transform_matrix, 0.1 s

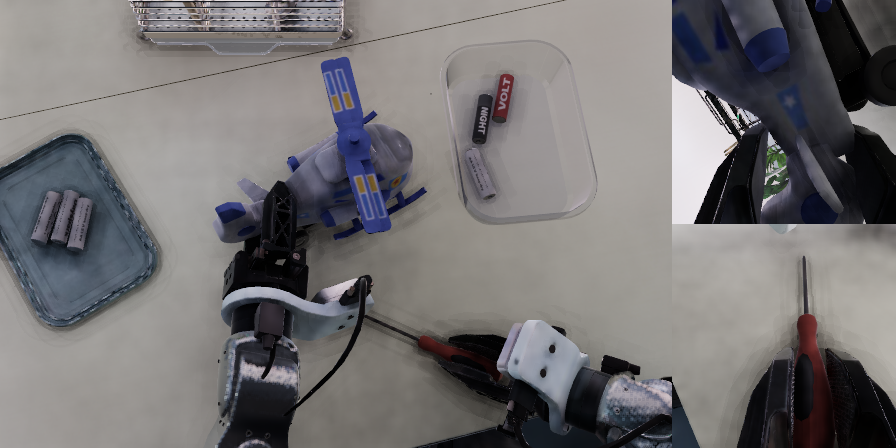R 184 -80 9, 55 72 -42, 79 -62 -2, 18. L 335 49 58, 93 -24 -26, -14 42 -90, 40. Camera 87 50 700, 33 -7 -94, -22 -98 0
right matrix: 0.272 0.786 0.555 0.184 0.323 -0.618 0.717 -0.080 0.907 -0.016 -0.422 0.009; gripper: 0.018
left matrix: -0.327 -0.143 0.934 0.335 -0.876 0.417 -0.243 0.049 -0.355 -0.898 -0.261 0.058; gripper: 0.040

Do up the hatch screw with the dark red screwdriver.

right matrix: 0.271 0.787 0.555 0.184 0.323 -0.617 0.718 -0.080 0.907 -0.015 -0.421 0.009; gripper: 0.036
left matrix: -0.327 -0.142 0.934 0.335 -0.877 0.414 -0.244 0.048 -0.352 -0.899 -0.260 0.056; gripper: 0.000
